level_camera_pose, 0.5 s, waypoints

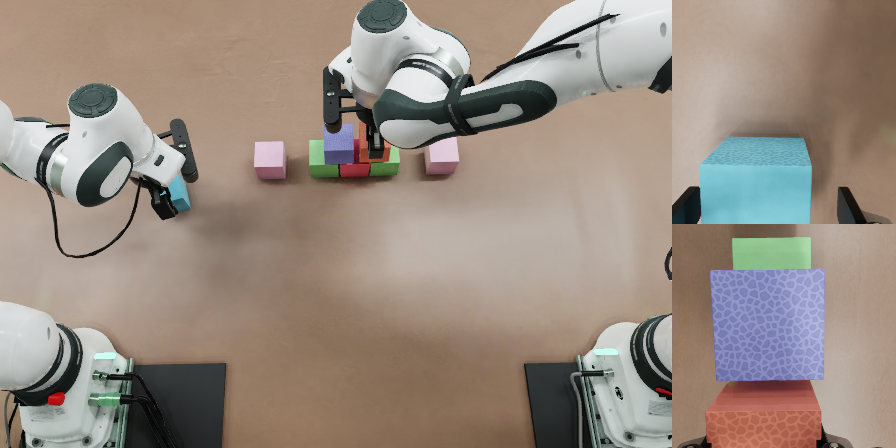R 66 925 524, 1 100 0, -2 0 100, 57. L -361 990 435, 1 100 0, 30 -1 -95, 89. Camera 1029, -1 94 35, 100 1 0
R517731381501600500498500600057 L410748359501600500530499405089

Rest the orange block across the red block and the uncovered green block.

R515734382501600499498501600017 L409748360500600500529500404089
